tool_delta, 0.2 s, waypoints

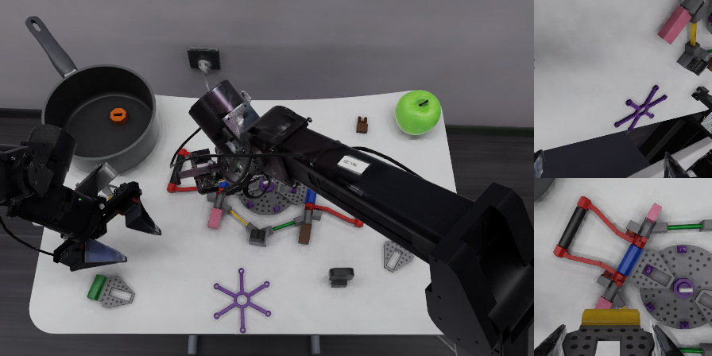R -46 704 339, -24 92 31, 94 14 31, 51. L -183 747 237, 61 78 -11, 75 -53 40, 71. Camera 841, 1 91 42, 100 -2 0

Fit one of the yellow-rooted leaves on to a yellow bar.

R511525510490498520459 L519491500507514518501
